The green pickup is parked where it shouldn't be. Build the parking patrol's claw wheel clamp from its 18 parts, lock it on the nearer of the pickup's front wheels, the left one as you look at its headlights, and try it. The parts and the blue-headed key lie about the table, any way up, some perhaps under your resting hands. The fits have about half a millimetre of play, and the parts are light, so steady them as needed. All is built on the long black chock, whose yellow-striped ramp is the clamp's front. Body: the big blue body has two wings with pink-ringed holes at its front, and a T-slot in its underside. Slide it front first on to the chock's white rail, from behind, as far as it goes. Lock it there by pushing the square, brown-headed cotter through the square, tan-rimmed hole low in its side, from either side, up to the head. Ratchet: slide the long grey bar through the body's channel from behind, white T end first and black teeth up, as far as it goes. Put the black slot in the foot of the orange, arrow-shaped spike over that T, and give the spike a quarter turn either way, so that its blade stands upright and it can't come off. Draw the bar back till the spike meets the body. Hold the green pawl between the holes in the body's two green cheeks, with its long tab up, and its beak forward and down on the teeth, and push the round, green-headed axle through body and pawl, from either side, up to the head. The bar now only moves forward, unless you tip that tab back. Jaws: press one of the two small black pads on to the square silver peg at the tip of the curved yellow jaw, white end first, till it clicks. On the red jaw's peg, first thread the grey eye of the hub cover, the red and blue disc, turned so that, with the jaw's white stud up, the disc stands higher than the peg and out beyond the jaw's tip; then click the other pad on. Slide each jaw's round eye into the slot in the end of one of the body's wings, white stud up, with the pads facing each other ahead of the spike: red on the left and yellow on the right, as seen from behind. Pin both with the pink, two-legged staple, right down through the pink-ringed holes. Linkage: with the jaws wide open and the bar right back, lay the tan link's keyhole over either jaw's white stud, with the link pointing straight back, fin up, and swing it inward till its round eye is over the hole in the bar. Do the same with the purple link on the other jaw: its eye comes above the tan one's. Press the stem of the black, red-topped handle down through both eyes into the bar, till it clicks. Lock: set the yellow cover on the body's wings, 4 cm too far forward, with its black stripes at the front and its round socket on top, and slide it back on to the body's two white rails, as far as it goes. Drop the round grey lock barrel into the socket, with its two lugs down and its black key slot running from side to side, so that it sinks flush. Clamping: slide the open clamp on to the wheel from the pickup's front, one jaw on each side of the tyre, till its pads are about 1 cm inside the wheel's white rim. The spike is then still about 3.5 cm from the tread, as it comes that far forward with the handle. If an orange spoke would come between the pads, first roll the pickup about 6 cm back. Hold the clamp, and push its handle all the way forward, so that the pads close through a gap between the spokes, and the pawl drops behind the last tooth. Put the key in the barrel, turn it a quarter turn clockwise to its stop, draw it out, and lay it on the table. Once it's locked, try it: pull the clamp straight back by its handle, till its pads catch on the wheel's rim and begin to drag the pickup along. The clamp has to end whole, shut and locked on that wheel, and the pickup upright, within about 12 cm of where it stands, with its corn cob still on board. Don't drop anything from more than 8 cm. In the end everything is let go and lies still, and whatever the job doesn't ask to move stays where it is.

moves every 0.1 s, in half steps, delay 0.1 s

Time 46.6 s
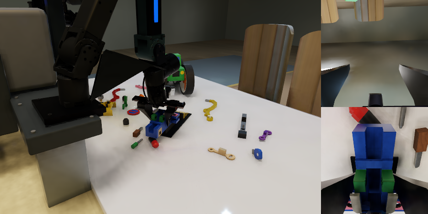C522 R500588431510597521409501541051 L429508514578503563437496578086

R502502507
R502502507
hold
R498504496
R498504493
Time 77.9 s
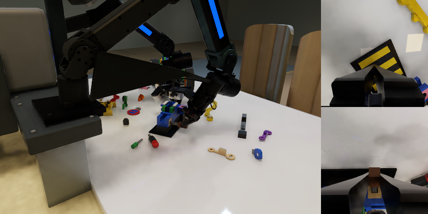C522 R519591432454587519459498409015 L518593473519596480559472425000

L474530494500502510500
R495500503 L474530494500500510500
R491500505502500501490 L474530494500500510500
R492500504 L474530494500502510500
R491502505 L474530494500502510500
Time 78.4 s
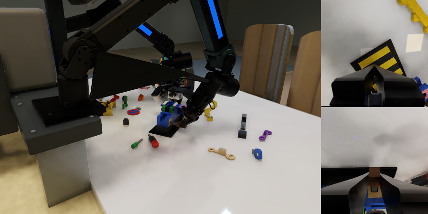C522 R518591432454587519459498409015 L518593473520596480559472425000

R488502506 L474530494500502510500
R491500505 L474530494498500512500
L474530494498500512500
L474530494500502510500
L474530494500502510500
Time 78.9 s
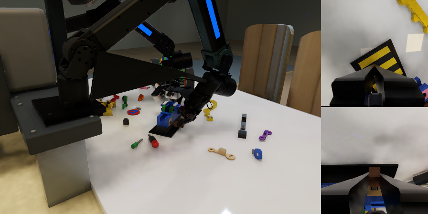C522 R516591433453586519459498409015 L518593473519596480559472425000

L474530494500500510500
L474530494500500510500
L474530494500502510500
L474530494500502510500
L474530494498502512500
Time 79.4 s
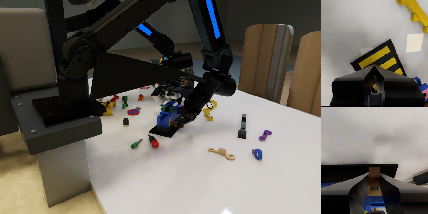C522 R516591433453586519459498409015 L518593473520596480559472425000

L474530494498500512500
L474530494500500510500
L474530494500502510500
L474530494500502510500
L474530494500502510500
